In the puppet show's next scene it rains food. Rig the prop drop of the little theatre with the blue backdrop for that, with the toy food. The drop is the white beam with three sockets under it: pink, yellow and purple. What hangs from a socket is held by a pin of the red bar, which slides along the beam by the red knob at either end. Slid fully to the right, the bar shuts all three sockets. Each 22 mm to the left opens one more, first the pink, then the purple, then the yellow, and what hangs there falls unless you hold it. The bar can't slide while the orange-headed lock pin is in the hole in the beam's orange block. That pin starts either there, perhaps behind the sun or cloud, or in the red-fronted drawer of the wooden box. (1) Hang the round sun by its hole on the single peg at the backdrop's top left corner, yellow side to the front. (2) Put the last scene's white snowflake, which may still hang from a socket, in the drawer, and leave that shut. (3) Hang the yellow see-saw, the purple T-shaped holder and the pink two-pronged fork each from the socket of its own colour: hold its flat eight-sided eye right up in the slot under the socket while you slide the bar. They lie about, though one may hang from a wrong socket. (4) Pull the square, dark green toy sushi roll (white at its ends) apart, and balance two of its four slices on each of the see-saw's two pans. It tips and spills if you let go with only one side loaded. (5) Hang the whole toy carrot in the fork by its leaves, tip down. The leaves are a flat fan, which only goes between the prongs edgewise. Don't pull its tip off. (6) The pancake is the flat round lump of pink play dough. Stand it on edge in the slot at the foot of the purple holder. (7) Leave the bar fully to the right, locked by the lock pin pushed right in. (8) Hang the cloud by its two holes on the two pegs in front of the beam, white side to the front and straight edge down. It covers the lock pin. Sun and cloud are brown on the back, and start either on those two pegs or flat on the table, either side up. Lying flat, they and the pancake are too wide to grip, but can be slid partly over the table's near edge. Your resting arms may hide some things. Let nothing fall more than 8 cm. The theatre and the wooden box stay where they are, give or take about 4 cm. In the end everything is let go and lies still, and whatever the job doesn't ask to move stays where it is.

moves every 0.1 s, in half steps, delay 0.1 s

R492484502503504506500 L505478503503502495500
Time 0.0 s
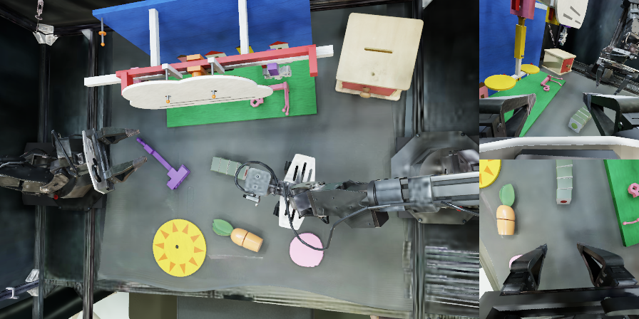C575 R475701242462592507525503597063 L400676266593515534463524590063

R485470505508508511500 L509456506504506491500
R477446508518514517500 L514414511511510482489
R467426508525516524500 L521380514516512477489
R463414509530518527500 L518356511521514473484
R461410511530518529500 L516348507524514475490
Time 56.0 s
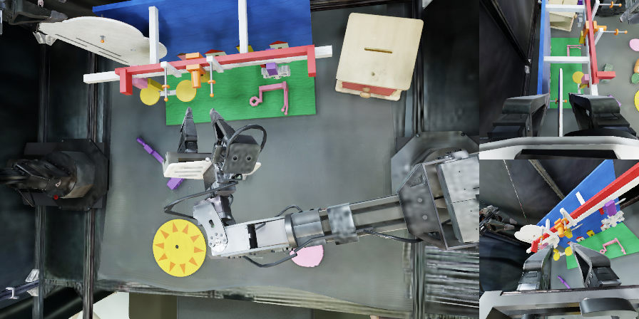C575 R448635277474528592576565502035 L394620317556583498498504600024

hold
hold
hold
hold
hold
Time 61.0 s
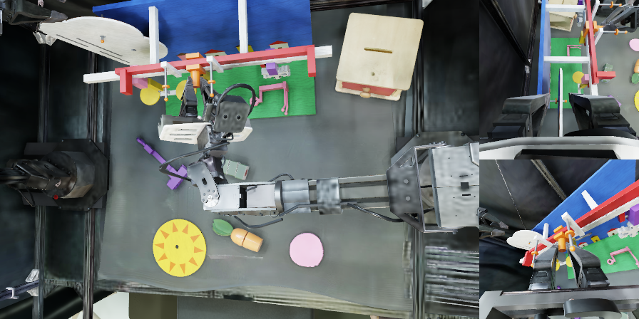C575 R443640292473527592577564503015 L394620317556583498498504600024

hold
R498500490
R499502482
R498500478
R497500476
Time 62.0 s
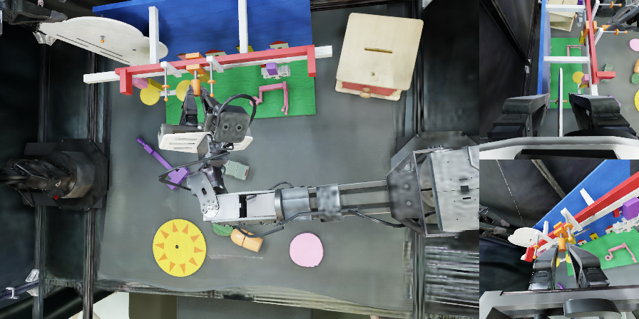C575 R444639288474528592577564502015 L394620317556583498498504600024

R497500486
R498502492
R499502494
R499500494
R499500494
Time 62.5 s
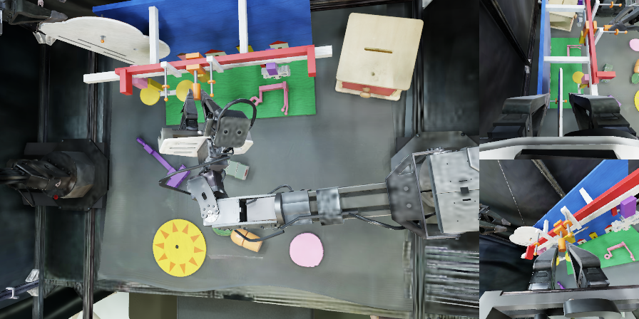C575 R444639286474528592577564502015 L394620317556583498498504600024

R499500494
R499500494
R499500494
R499502496
hold
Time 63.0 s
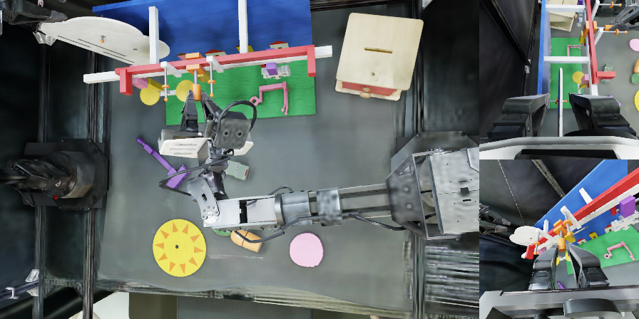C575 R444639286474528592577564502015 L394620317556583498498504600024

hold
hold
hold
hold
hold
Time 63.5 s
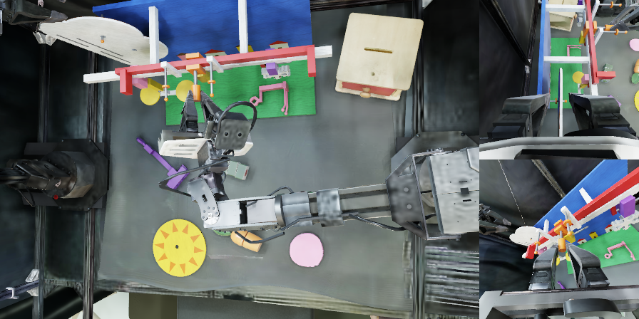C575 R444639286474528592576564502015 L394620317556583498498504600024

hold
hold
hold
hold
hold
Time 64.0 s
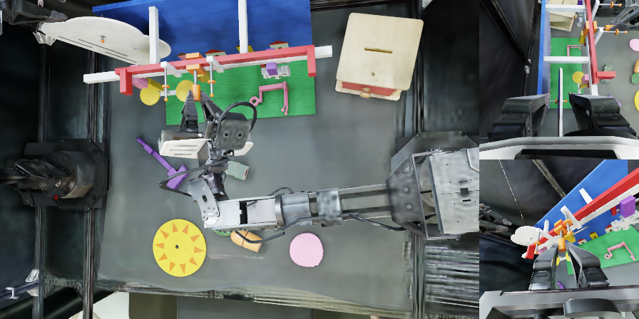C575 R444639286474528592577564503015 L394620317556583498498504600024

hold
hold
hold
hold
hold
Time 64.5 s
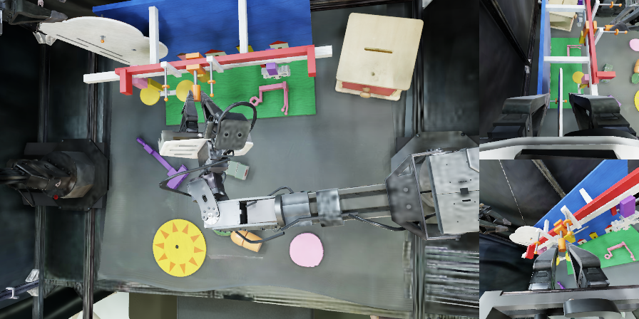C575 R444639286474528592577564503015 L394620317556583498498504600024

hold
hold
hold
hold
hold
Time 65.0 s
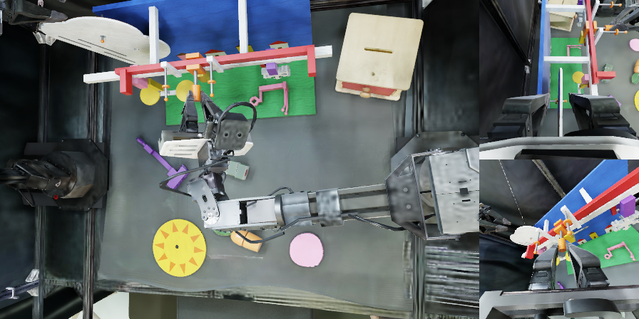C575 R444639286474528592577564503015 L394620317556583498498504600024

hold
hold
hold
hold
hold
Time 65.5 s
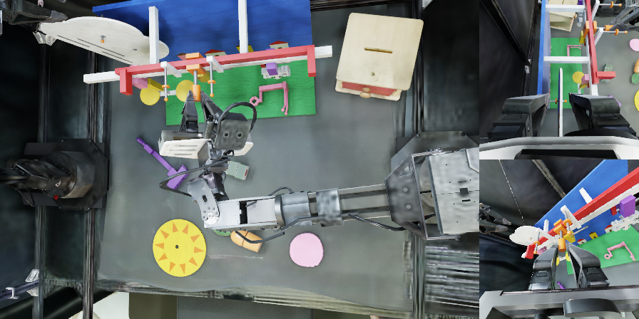C575 R444639286474528592577564503015 L394620317556583498498504600024

hold
hold
hold
hold
hold
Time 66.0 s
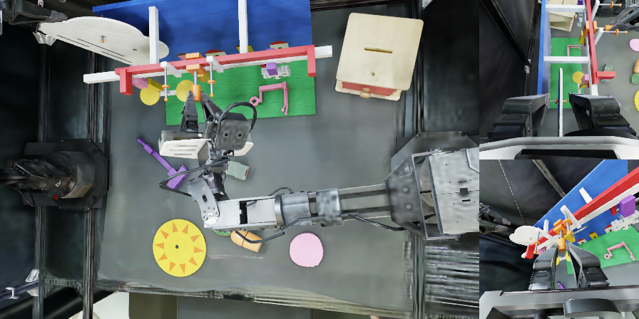C575 R444639286474528592577564503015 L394620317556583498498504600024

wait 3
R497502486
R496502470
R497504452
R500502437500498498490
R512520437497498486490
R523542441495498476490
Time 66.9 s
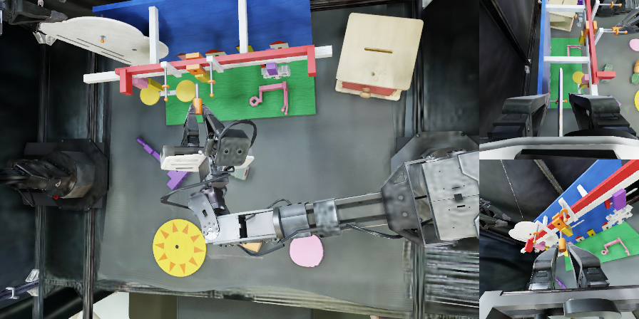C575 R444641279475528593578562502015 L394620317556583498498504600024

R521540459496498478490
R528550468496498478490
R537558470495498476490
R545568467495498473490
R532542474497498482490
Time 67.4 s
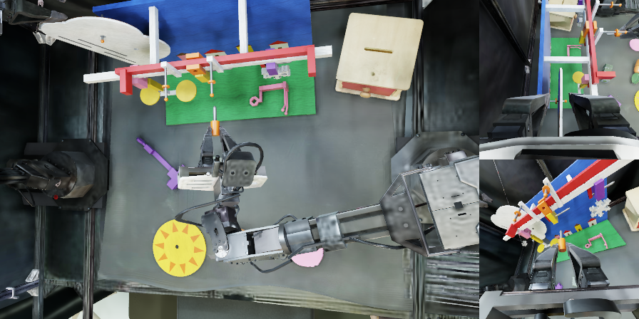C575 R451654270480536591588547501015 L394620317556583498498504600024

R528538478497498484490
R531544480497500482490
R536554477496500478490
R538558474496498478490
R541566472495498476490
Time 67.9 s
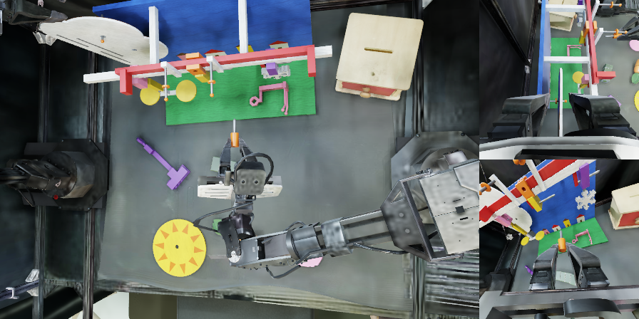C575 R457664267485541590594535499015 L394620317556583498498504600024

R543570471495498474490
R545574471495498474490
R536556477496498480490
R536556475496498480490
R540562474496498478490
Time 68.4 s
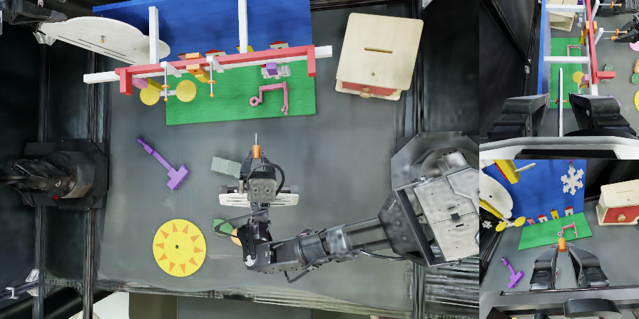C575 R465676262490546588598521500015 L394620317556583498498504600024

R545572471495498474490
R536556477496498480490
R535558479496500480490
R537566481495500476490
R543576478495498473490
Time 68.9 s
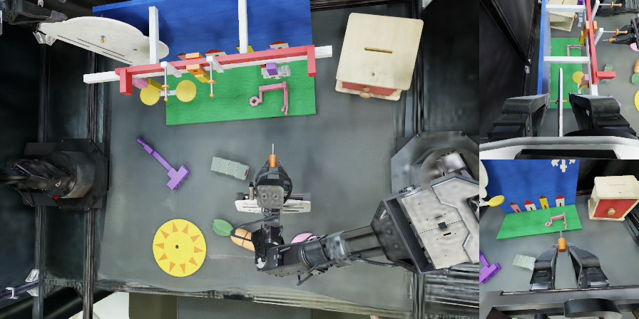C575 R472690257498550586600505499015 L394620317556583498498504600024

R533552483496498480490
R526554487497498484490
R524564489497500482490
R521554492497500486490
R515550493498500492490
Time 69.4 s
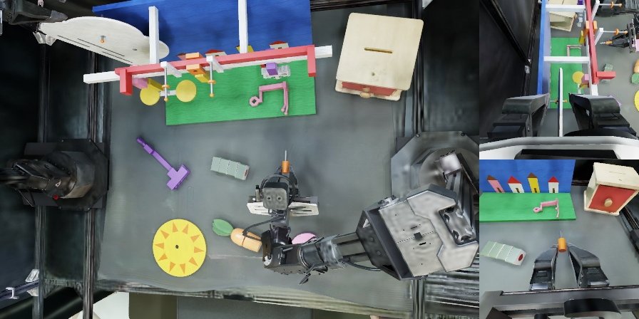C575 R477702255503553585600493500015 L394620317556583498498504600024

R511550496
R509542496
R508536498
R508532498
R506524499
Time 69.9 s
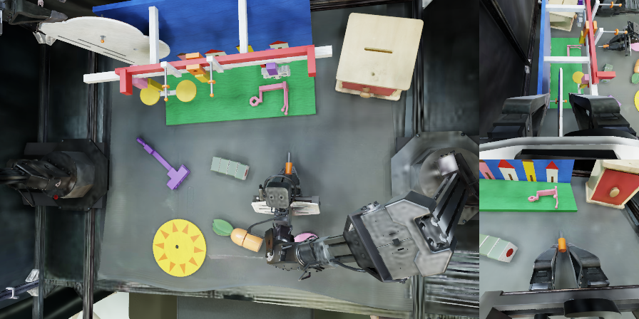C575 R478711255505554584600491500015 L394620317556583498498504600024

R506520499
R506518499
R506514499
R506512499
R506512499
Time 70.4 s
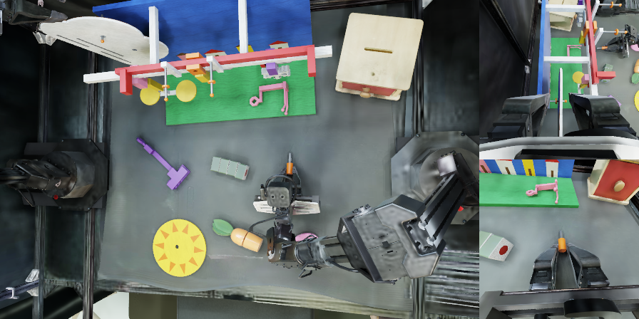C575 R478715255505554584600491500015 L394620317556583498498504600024

R506512499
R501504496
R499500494500500502490
R499500494
R499500494
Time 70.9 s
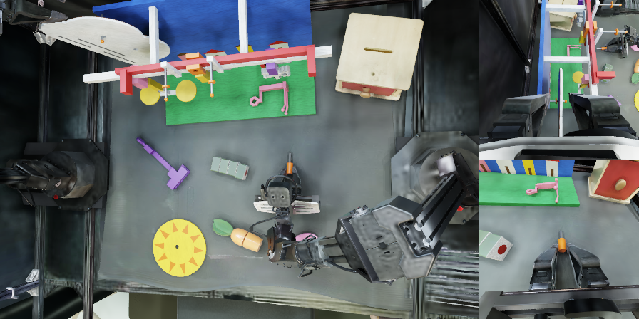C575 R478716255504553585600491501015 L394620317556583498498504600024

R499500494
R499500494
R501500496
R501500496
R501500496
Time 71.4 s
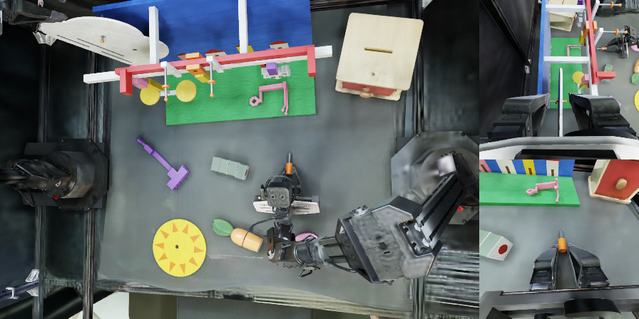C575 R477716255504553584600491501015 L394620317556583498498504600024

R501500496
R501500496
R501500496
hold
hold
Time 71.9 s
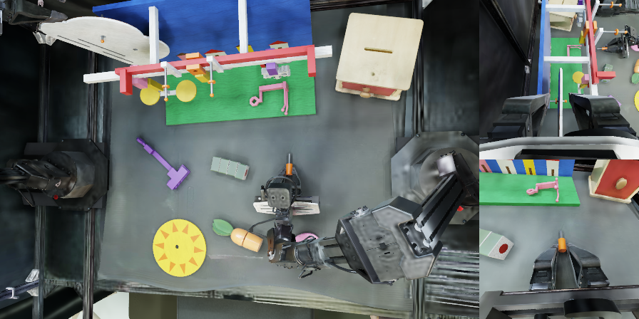C575 R477716254504553584600492501015 L394620317556583498498504600024

hold
hold
hold
hold
hold
hold
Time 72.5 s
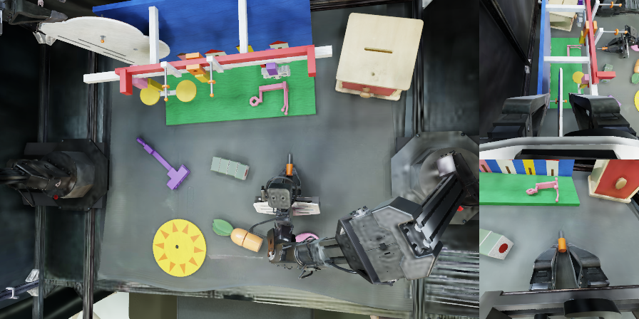C575 R478716254504553584600492501015 L394620317556583498498504600024

hold
hold
hold
hold
hold
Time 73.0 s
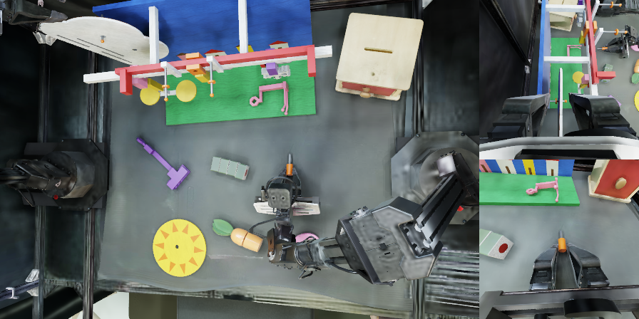C575 R478716254504553584600492501015 L394620317556583498498504600024

R500500500500500500519
R500500500500500500519
R498500500500500500515
hold
hold
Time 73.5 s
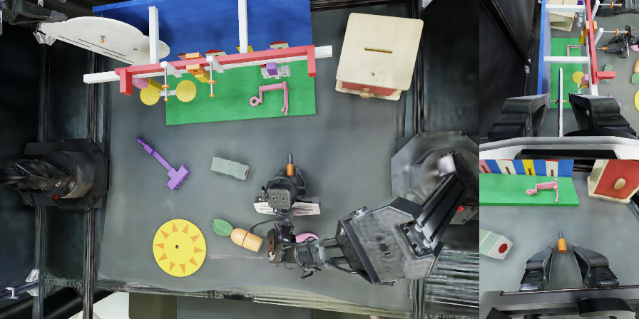C575 R478715254504553585600492500032 L394620317556583498498504600024

hold
hold
R497490484
R498478466498500500500
R499462451
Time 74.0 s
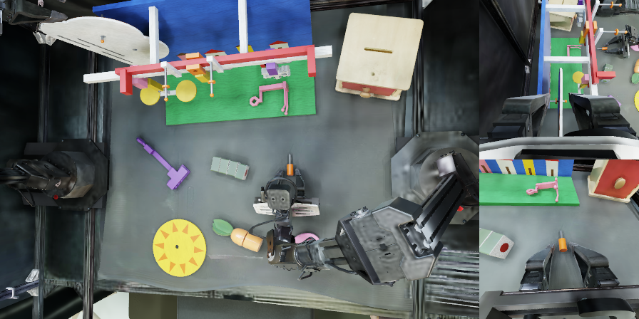C575 R477715253504553584600492500032 L394620317556583498498504600024

R499452443496500503500
R516450466497504505500
R534454496499508504500
R546460530499510504506
R557466552499510504506
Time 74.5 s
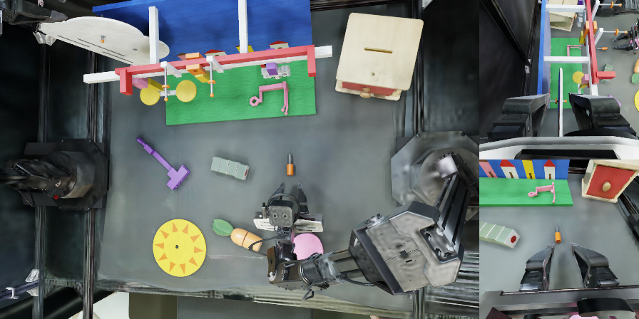C575 R481706246506555584600493498034 L394620317556583498498504600024

R554472561497510505500
R556480567498510502505
R558484568498510502500
R560488570500510502500
R542490551500508502500
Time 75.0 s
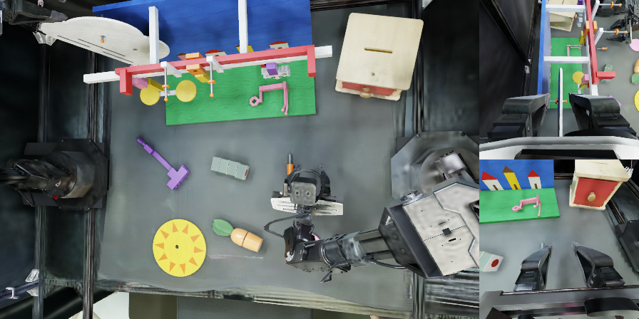C575 R492702257509556582600495493041 L394620317556583498498504600024

R544494551500506502500
R554494559500508502500
R562494568500510502500
R547496552500508500500
R548498550500508500500
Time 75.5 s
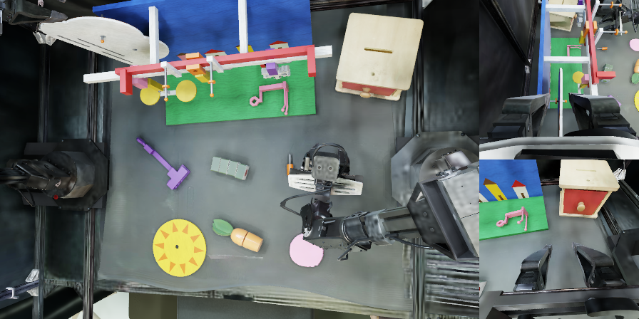C575 R503701269513557581599497487041 L394620317556583498498504600024

R555496555500508500500
R561496564500510502500
R548498548500508502500
R542498541
R540500537502504498500
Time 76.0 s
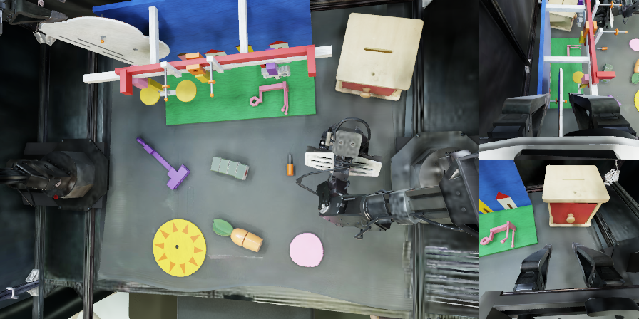C575 R511700278515558580598499483041 L394620317556583498498504600024

R539500535
R534502530502506498500
R529502525
R522502518
R521502516
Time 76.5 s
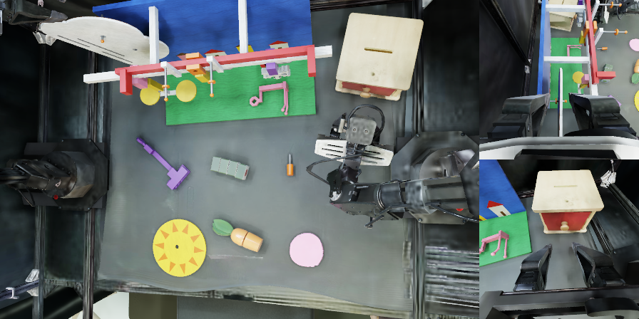C575 R516699283516558579598500480041 L394620317556583498498504600024

R519502515
R521502516499502496500
R521502516
R517500513500502498500
R508498509500502500500
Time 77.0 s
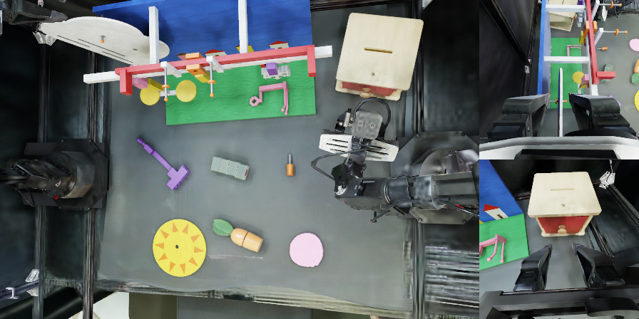C575 R519699286516559579598501479041 L394620317556583498498504600024

R507500505
R507502505
R507504505
R507504505
R507502505
R507502505
R507502505
R507502505
R507502505
R507502503
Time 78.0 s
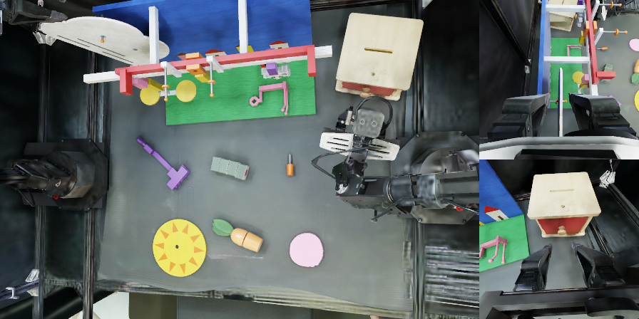C575 R519699286516560579598501479041 L394620317556583498498504600024

R505502503
R505502503
R504502501
R504502501
R504502501
R504502501
R504502501
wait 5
R510510510502500498500
R519522523
R521530533
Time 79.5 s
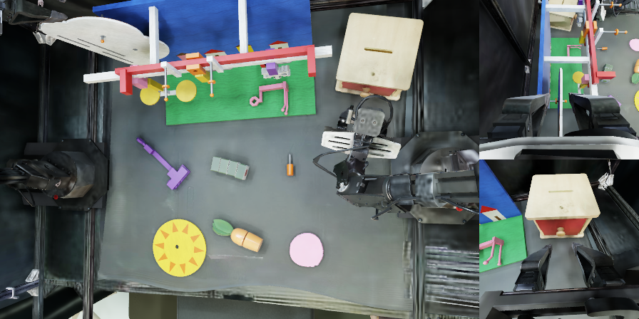C575 R520700287517558579598499479041 L394620317556583498498504600024

R517528533500500498500
R511520524
R506516519
R503516518
R505516517
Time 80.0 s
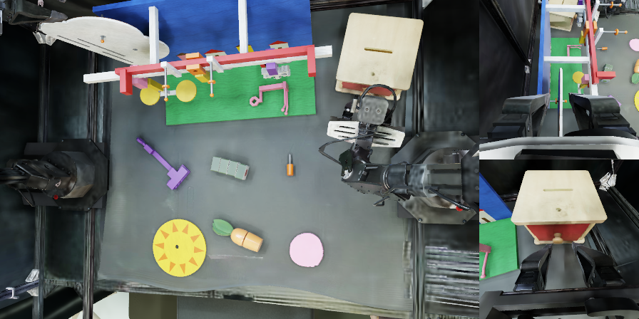C575 R523705294518558580598497479041 L394620317556583498498504600024

R505510513
R502508510
R502508510
R504510511
R500506508499502504500
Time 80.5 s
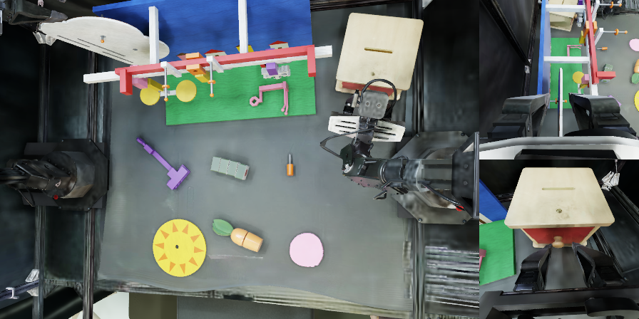C575 R524707296518558580598497479041 L394620317556583498498504600024

R494500503499500506500
R494498501
R496498499
hold
hold
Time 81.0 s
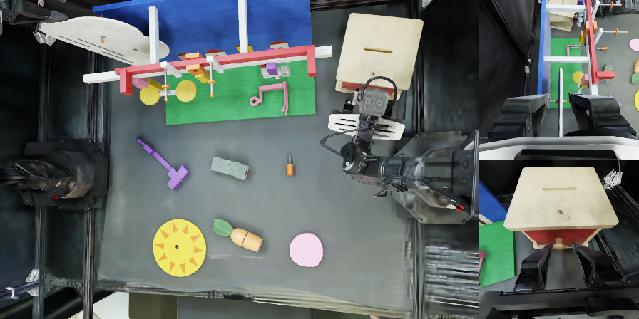C575 R523707297517558580598499480041 L394620317556583498498504600024

hold
R498500500498502502460
R500500500498502502460
R500500500500502502472
R500500500500502500477
R500500500500502500477
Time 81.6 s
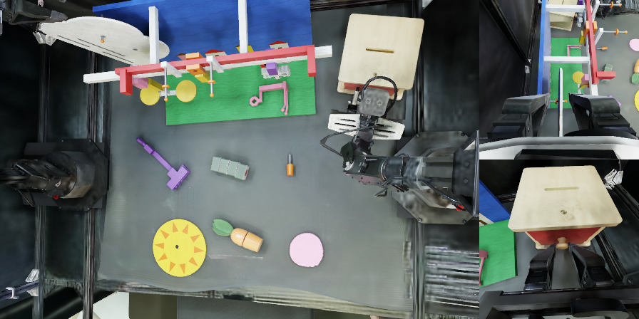C575 R523707297517558579598499480024 L394620317556583498498504600024

R500500500500502502477
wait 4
R495500487
R491498473
R488498458
R486498450
R486498448
R486498448
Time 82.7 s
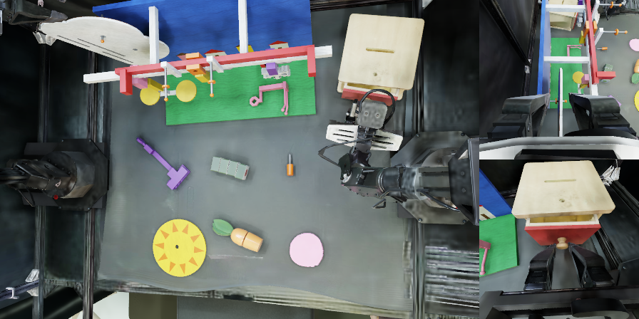C575 R522707290517558579598500479024 L394620317556583498498504600024

R484498448
R484498446
R485498446
R486498448
R487498464
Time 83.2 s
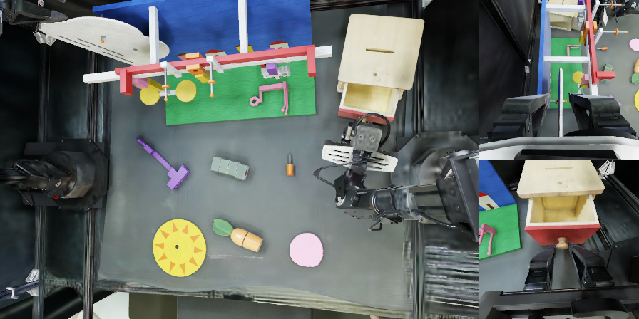C575 R520707278518558579598500479024 L394620317556583498498504600024

R490498469
R488498470
R488498470
R489498474
R492498481
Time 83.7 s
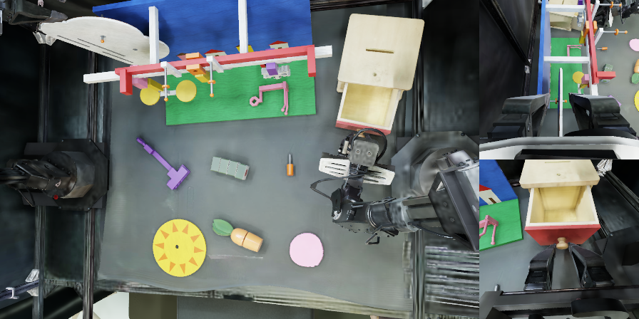C575 R518707273518558579598500478024 L394620317556583498498504600024

R493498483
R492498481
R490498480
R492498481
R493498487
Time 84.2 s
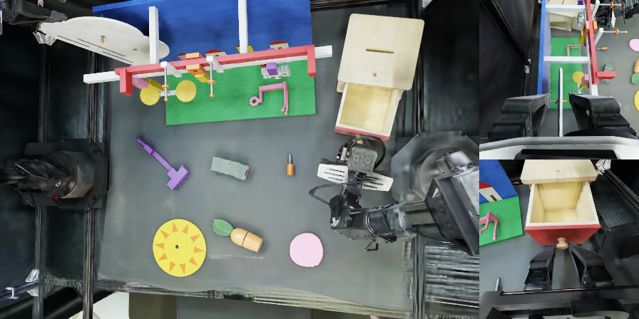C575 R518707270518558579598500478024 L394620317556583498498504600024

R495496493
R495498495
R497498494
R497498494
R497498494
R495498495
R495496495
R495498497
R495498497
R495498497
R495498497
R495498497
R495498497
R495498497
R496498499
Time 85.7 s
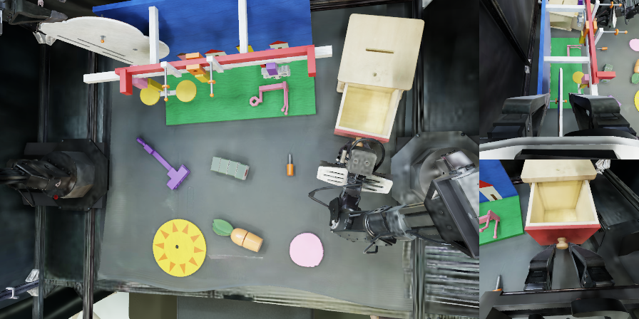C575 R517707269518558579598500478024 L394620317556583498498504600024

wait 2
R498498498500498500521 L503498504503498493500
R498498498500498500521 L507496505508496486500
R498498498500498502518 L517494503514492475500
L521492504518488466500
R493490483 L529492503519486460506
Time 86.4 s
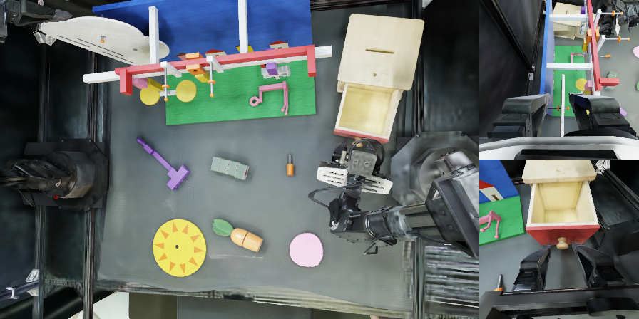C575 R517706269518558579598500478044 L397620318564577503495500600024

R488476468 L535494499518486458506
R480456457496498503500 L540494496518488458507
R478442457496496501500 L542494496516488458500
R485458472 L531496494509492472500
R482452491496496501500 L525496493506492477500
